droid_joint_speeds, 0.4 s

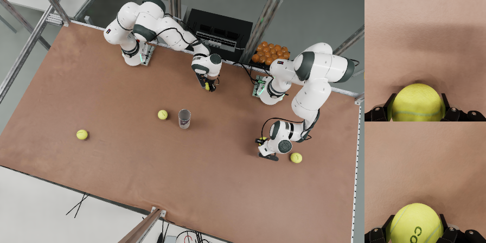R joints 67 36 17 -112 -18 146 146, 57 82 26, 0 0 -100, -75 -66 0, 68. L joints -4 12 6 -151 -2 149 2, 352 551 23, -24 -2 -97, 4 -100 1, 68. Camera 779 107 1433, -28 -9 -96, -30 95 0

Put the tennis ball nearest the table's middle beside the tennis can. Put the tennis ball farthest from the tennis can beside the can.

[-0.02, -0.07, 0.03, -0.03, 0.03, -0.04, -0.02, 0.64, -0.02, -0.21, 0.01, -0.02, 0.04, -0.18, -0.04, 0.64]
